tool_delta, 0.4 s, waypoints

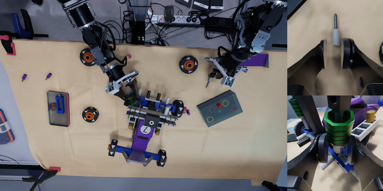R -51 571 -224, 51 -4 -86, -83 23 -51, 30. L 279 654 -144, -17 70 -69, -97 1 26, 21. Camera 679, -2 94 -34, 100 2 0

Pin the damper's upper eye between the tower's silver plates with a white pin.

R500500500500500500470 L498502514499501499479
